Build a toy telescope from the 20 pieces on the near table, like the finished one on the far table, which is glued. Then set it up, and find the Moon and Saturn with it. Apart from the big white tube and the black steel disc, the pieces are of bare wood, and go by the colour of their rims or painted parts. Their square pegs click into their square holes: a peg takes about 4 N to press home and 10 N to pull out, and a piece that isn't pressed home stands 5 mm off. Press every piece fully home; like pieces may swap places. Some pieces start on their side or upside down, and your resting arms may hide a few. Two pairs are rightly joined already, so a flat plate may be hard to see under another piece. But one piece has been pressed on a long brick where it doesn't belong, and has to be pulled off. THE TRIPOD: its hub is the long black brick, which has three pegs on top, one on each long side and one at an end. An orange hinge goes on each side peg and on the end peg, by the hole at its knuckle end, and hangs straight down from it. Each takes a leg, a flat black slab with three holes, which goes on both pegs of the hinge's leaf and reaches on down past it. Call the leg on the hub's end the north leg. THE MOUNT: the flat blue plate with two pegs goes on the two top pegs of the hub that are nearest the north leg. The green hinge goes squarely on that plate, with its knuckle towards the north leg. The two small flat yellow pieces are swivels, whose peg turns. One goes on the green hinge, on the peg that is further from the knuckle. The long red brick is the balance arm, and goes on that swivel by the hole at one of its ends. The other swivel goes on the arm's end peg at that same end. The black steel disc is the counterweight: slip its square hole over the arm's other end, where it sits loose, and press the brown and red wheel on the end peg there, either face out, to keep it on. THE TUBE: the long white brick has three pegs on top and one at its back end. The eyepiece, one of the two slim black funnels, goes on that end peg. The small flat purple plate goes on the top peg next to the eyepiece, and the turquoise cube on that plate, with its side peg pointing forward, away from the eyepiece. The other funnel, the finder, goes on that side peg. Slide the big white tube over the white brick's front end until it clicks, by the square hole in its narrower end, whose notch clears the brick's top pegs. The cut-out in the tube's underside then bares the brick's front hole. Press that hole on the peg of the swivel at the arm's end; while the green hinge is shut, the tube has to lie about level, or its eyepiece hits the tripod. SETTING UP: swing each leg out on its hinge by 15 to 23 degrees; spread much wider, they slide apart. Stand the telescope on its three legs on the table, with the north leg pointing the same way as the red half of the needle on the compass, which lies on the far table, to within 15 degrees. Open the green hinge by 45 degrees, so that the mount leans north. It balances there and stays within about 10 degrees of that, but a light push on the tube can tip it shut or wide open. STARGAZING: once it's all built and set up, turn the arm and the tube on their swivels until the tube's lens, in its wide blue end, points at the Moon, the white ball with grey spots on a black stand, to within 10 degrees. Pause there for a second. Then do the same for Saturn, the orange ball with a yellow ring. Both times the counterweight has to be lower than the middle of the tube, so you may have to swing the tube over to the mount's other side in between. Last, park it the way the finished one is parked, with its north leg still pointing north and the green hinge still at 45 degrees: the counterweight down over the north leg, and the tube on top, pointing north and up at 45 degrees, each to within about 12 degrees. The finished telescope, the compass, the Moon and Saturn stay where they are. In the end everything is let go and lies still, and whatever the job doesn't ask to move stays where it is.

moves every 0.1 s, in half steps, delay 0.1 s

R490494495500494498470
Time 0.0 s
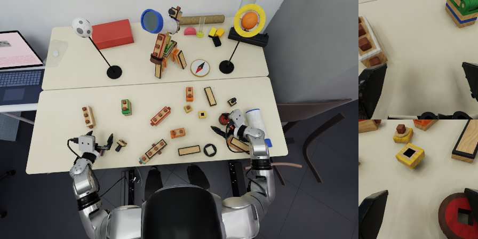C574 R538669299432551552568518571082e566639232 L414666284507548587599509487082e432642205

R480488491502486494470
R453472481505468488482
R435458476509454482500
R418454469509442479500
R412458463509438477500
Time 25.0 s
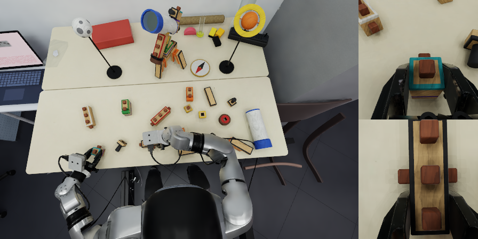C574 R472675275451587491484501599032e531631264 L411667267522549584597500474031e431637196

hold
R498500498500498500518
R498500498500498500518
R500498500500500500512
hold
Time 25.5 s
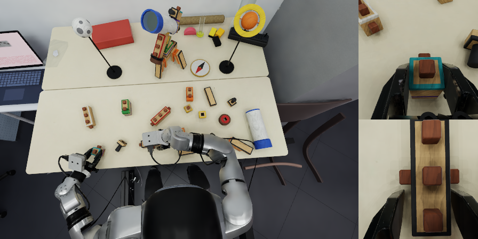C574 R471675274451587491483500599047e531631263 L411667267522549584597500474031e431637196

hold
hold
hold
R500492502 L495488510500494500490
R502488502 L491478518502488498490
R508478500 L477448547504472498490
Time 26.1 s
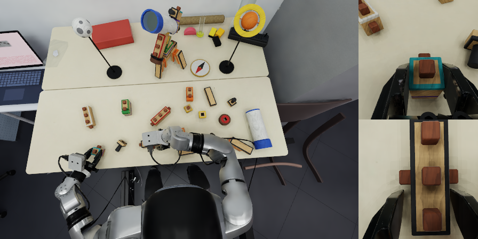C574 R471675274451587492483500599048e531630264 L410667267521550584597500476031e431637197

R514470501 L468420570510462499490
R520456501 L458408598510452499490
R522448501 L452416607506444498490
R524452501 L452446601500446498490
R522460501496502502500 L457476588494452498490
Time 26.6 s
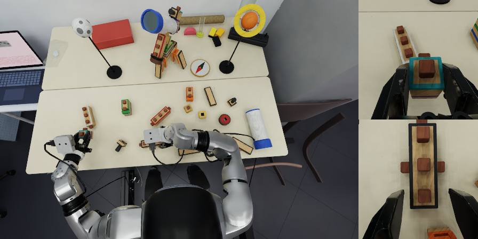C574 R475666276451587493483499599048e534626266 L401652286490546588599500511031e427637208

R516472501 L464508568492462498490
R512478501 L469522556490470499490
R508486498498502500500 L480526537494482504490
R508490500 L487520523496488504490
R506496500 L495504514502496506490
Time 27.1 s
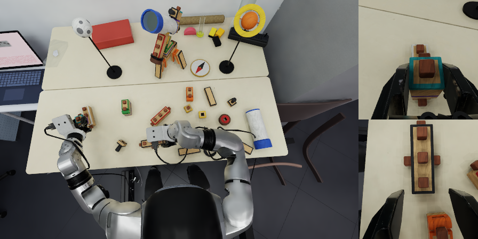C574 R478661276450586492484500599048e536624267 L394655298470552580593498535031e427638224

R504498502 L499488514504500504490
L501486512504502504490
L503486510
L503486510504502504490
L503486510504504504490
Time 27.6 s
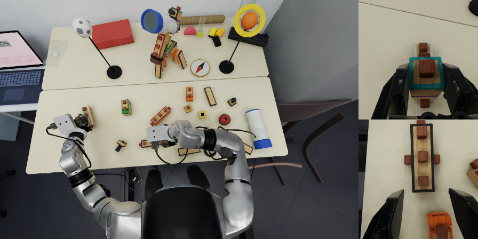C574 R478661276451587492484500599048e537623267 L394656299468552580593499537031e428638226

L504486508504504504490
L502488506
L500490506
L500492504
L500496502
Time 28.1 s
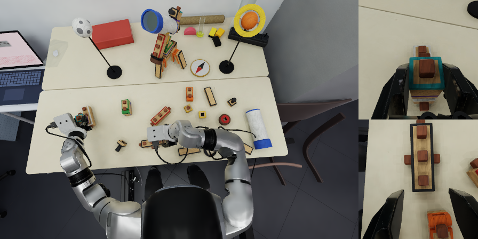C574 R478661276450586492484500599048e537623267 L394655300468550580593500536031e428638226

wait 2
L500502498
L502508494
L500510498
L500510502
L498510498
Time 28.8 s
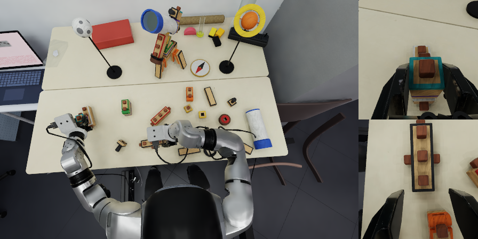C574 R478661276450586492484500599048e537623267 L394655300468550581593501536031e428639225

L501512490
L504510494
L508506504
L504508504
L500508500
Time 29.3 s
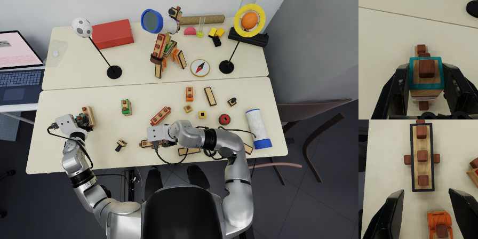C574 R478661276450586492484500599048e537623267 L394656300469549581593501536031e428639225

L496510496
L498508496
L498508496
L498508496
L498508496
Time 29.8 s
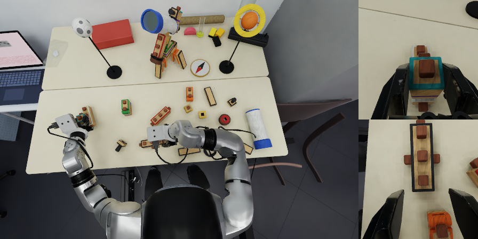C574 R478661276450586492484500599048e537623267 L394656300469549581593501536031e428639225

L498508496
L498508496
L500506496
L500506496
L500506498
hold
L502496504
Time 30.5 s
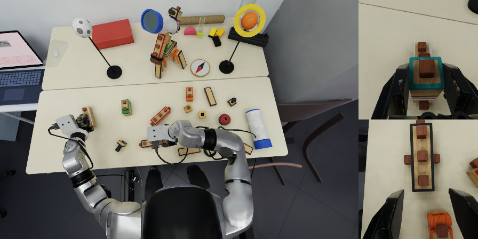C574 R478661276450586492485500599048e537623267 L394658299469551580593500536031e428639225

L502496504
L502496502
L502496502
L502496502
hold
L500496502
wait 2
L500512498498498498490
L502524494496498498490
L502530492494500498490
L503536488490500497490
L503534488490500495490
L501530488490498495490
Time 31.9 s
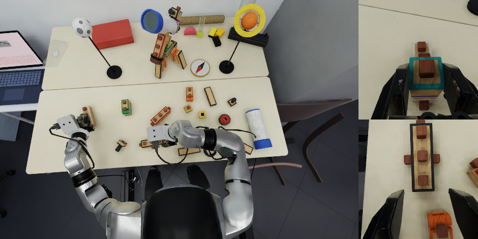C574 R478661276450586492485500599048e537623267 L394658300468549581593500536031e429640225

L501528488490498495490
L500514492494498498490
L498500498500500500490
hold
L498504498
L498506496
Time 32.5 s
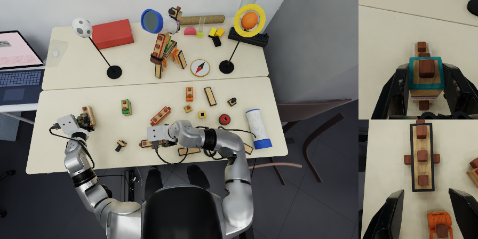C574 R478661276450586492485500599048e537623267 L394658300468549581593500536031e429640225

L498508496
L498508496
L498508496
L498508496
L498508496
L500508496
L500506496
L500506496
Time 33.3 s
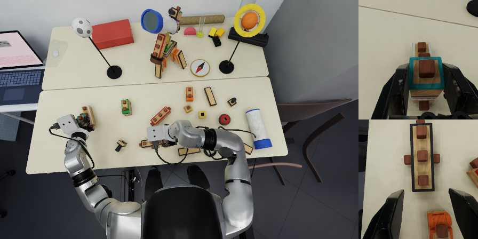C574 R478661276450586492485500599048e537623267 L394658300469549582593500536031e429640225

L500506496
L500506496
L500504498
L500504498
L500504498
hold
L502518492492498498490
L505532488488498495490
L507540486484498493490
L507534488488500495490
L507532490488500495490
L507530490490500495490
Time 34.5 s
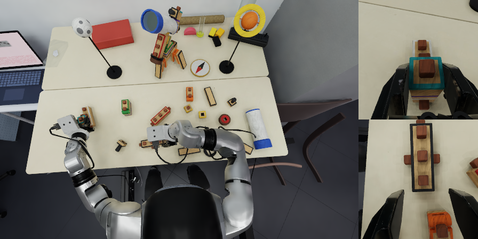C574 R478661276450586492485500599048e537623267 L394659299468550580593501537031e429640225

L504510498496500498490
L500490506504500500490
L502492506
L502496504
L502498504
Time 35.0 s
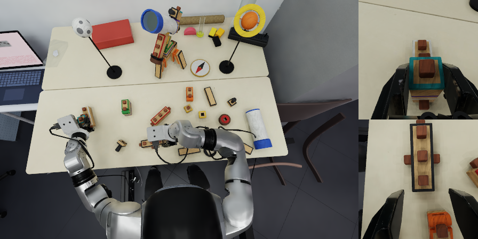C574 R478661276450586492485500599048e537623267 L394659299468551580593501537031e429640225

L502498504
L502498504
L502498504
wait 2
L502498502500500500517
L502498502500500500517
L500494504502500502512
L496484506506500504500
L498486506504502504500
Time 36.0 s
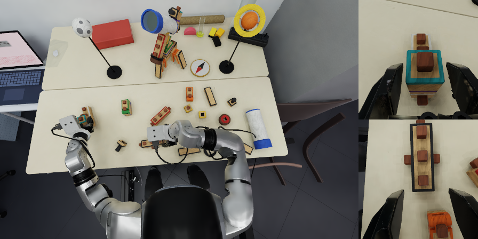C574 R478661276450586492485500599048e537623267 L395661299469553579593500537047e429640225

L498490504
L498492502
R504498498500502502530 L502488492
R506496498498502504530 L507484484
R516492495496504508517 L521468457
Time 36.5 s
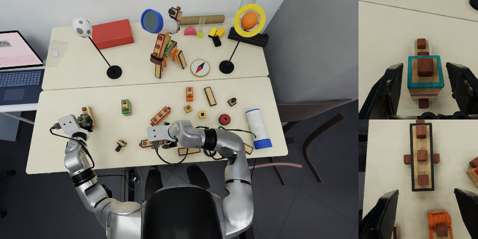C574 R479660276450586492485500599068e538624266 L394659299468551580593502536047e429640224

R525492491493508510500 L532456436
R547484487489514517500 L568452436500516498505
R563478484487518523500 L597454450496532498505
R583476481491522525500 L625474481492550500500
R587476477495522526500 L640496506486562501500
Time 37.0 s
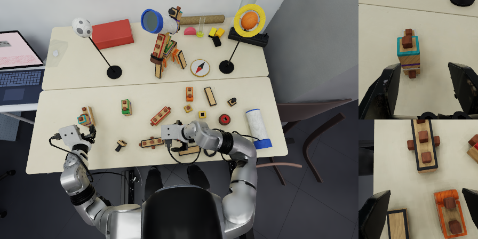C574 R489659275441580493496506600077e550627261 L406651288476552582596503526051e429640215

R596482475499522518500 L645512522484568501500
R597486478503520512500 L649522523480570501500
R599500478508514502500 L649524521480568501500
R599508478510508495500 L649526519478568501500
R595520481511500485500e553444417 L645530516476568501500
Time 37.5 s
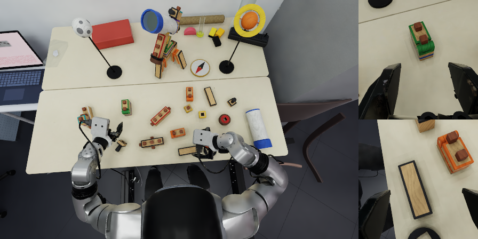C574 R513659270435576503513508599077e570626241 L436650294515559579597508476051e426636221

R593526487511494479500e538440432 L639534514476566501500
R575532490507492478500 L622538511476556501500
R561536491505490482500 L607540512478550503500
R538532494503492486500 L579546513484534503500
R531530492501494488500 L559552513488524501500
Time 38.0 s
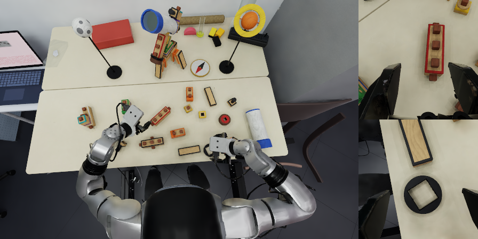C574 R530664267446584505511500599077e578617229 L465653299546568557576503435051e427631237

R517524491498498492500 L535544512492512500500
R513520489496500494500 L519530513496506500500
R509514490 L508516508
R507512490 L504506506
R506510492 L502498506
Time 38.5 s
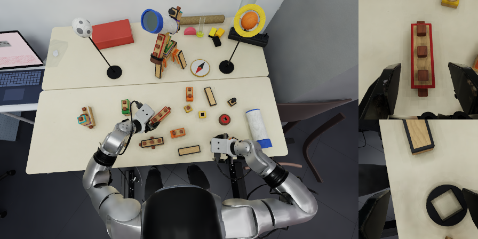C574 R532667267449586505508499600077e578617228 L471661300550571549570501428051e430632242

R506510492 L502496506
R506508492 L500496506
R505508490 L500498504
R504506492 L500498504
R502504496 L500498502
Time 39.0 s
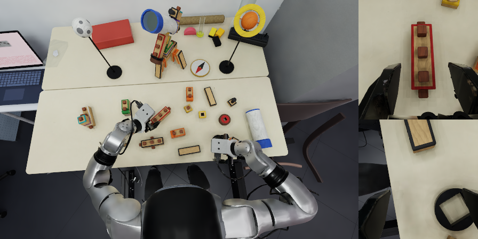C574 R533668266449586504509500600077e578617228 L472661301550571549570500428051e430632242

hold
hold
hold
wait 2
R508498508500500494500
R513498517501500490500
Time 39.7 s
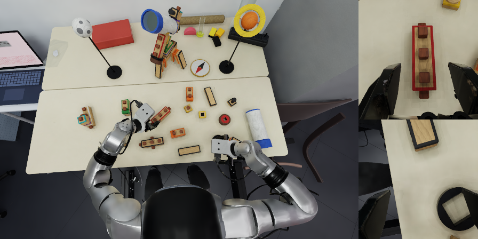C574 R533668266450586504509500600077e578617228 L472661301550571550570500428051e430632242

R524498529497500478500
R534498536496500470500
R538502534494502470500
R539510524492502471500
R527512516493502480500
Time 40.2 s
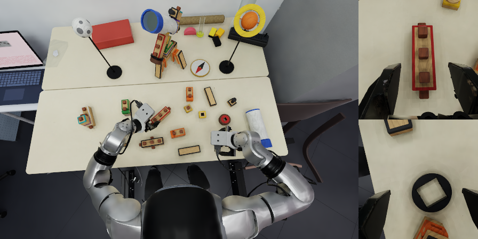C574 R538666274465594504508498600077e576616235 L472661301550571550570500428051e430632242

R519512513495502484500
R512510505496502492500
R506504502
hold
hold
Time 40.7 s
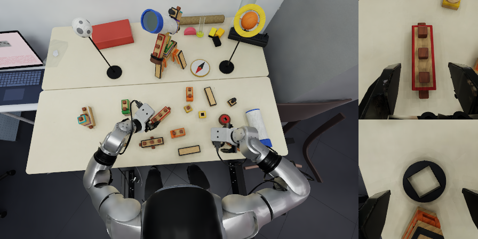C574 R541668276473596502508500600077e575617239 L472661301550571549570500428051e431632242

hold
R498514500 L511524513
R496528500 L523550523
R494534500 L524562529
R496530502 L518558527
R496524502 L513544523
R498520500 L511534519
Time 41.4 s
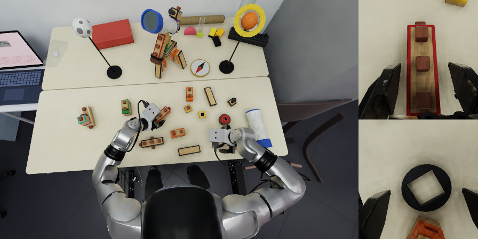C574 R541673276474596502508500600077e574619239 L477670305551571549570499428051e435636244

R498514500 L505520514
R498508500 L503512510
R496504500500500500489 L502506506502500502488
R498502500500500502489 L502502504502500502488
R498502500500500502493 L502500502502502502493
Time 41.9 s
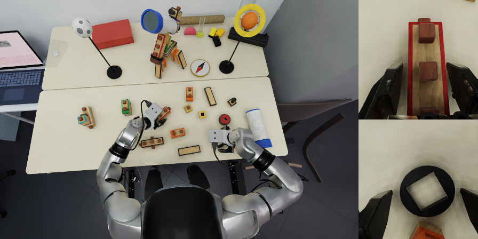C574 R541675276474597502509501600067e574621239 L478674307550571549570499429040e438638245

hold
hold
hold
hold
R498498500500500500480 L500500502502500500479
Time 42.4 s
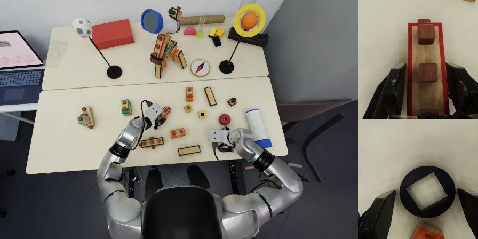C574 R541676276474596502508500600066e574621239 L478674307550571549570500428040e438638245

R498500500500500500480 L498500502500500500479
R498500500500500500489 L500500502500500500489
R498500500500500500489 L498500500500500500489
R498500500500500500489 L500500500500500500489
hold
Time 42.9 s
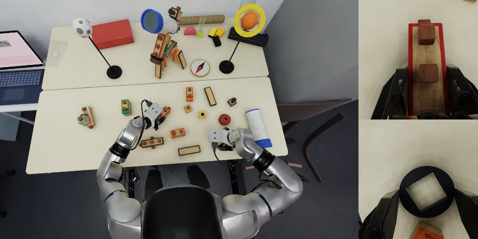C574 R540676276474596502509500600057e574621239 L478674307550571550570501428031e438637245

hold
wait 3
R496486500500500502490 L502486496502500498490
R492474502500500504490 L502472494502502496490
R471442512499504514490 L511442481509510484490
R455420521501508524490 L516422471511516475490
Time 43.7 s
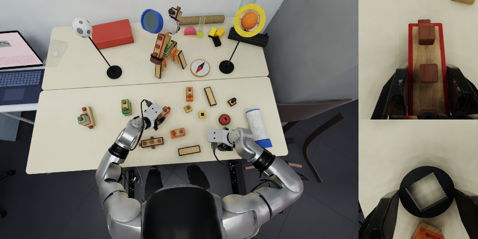C574 R539673276472596502509501600057e573620240 L477672307551570550569502428031e437637244

R430404526500510536490 L525410457520522465490
R414400525497510544490 L533406452526526459490
R403398522493508550490 L535410444533528456490
R403402516489508551490 L537410442537530454490
R405410507485504553490 L536422440541532454490
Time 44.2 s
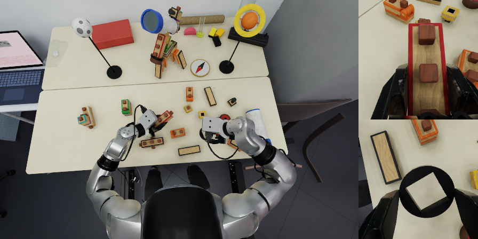C574 R519651282442582502513506599057e569621248 L483656295576544548555497416031e431638233

R408414501485500555490 L534430438543532456490
R420430493485496549490 L529448442544528463490
R430444490487494543490 L527464443542524470490
R447466489490494531490 L521478455535518478490
R457480489495494524490 L514492463527514484490
